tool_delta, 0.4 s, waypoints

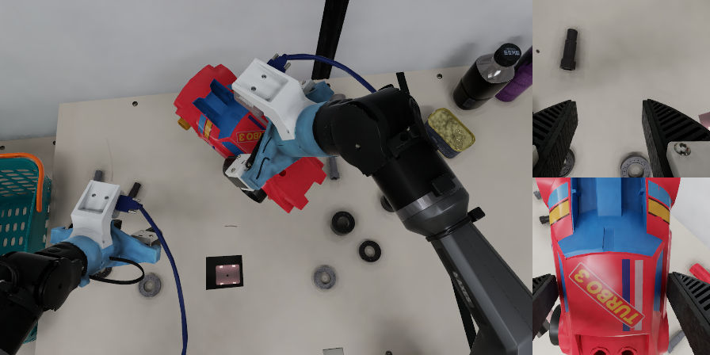R -20 495 239, -48 81 34, 59 1 81, 95. L -238 639 129, 10 90 42, 98 -1 -20, 55. Camera 723, -1 94 33, 100 1 0

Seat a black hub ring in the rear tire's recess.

R500500500500500500459 L418427501507447471501
